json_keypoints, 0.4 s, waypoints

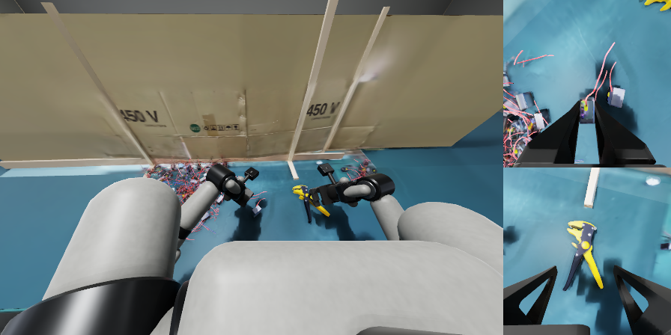R 412 -224 100, 48 14 -86, 28 -96 0, 90. L 411 85 77, 31 -25 -92, -64 -77 -1, 21. Base. Camera 64 58 616, 70 0 -71, 0 -100 0
{"right": {"points": [354.1, -240.6, 203.2, 396.5, -170.9, 99.5, 427.5, -276.2, 99.5]}, "left": {"points": [374.6, 115.1, 187.0, 398.2, 69.2, 76.7, 424.7, 100.9, 76.9]}, "base": [0.0, 0.0, 0.000]}

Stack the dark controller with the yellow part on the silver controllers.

{"right": {"points": [354.0, -240.6, 203.1, 396.5, -170.8, 99.5, 427.5, -276.3, 99.6]}, "left": {"points": [364.8, 107.8, 189.2, 387.8, 63.2, 79.1, 409.6, 85.0, 79.2]}, "base": [0.0, -0.1, 0.000]}
